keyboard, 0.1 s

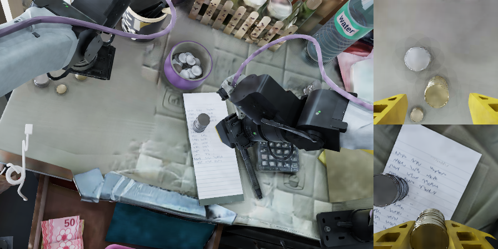R 279 671 246, -19 94 29, 83 0 56, 25. L -20 660 345, 3 94 35, 99 1 -10, 57. Camera 722, 26 91 32, 96 -27 0

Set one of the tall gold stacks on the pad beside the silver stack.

R> a2 f2 s2 x25 L> f3 w2
